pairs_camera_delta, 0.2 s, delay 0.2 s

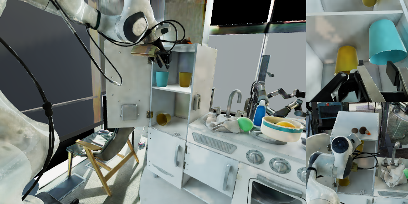R 58 -187 784, 38 57 73, -77 -25 59, 42. Camera 282, 4 -97 -24

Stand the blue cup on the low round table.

position x=+3 y=+2 z=+3 rotation rx=-0.5 ry=-0.3 rz=+0.8 grip=+1
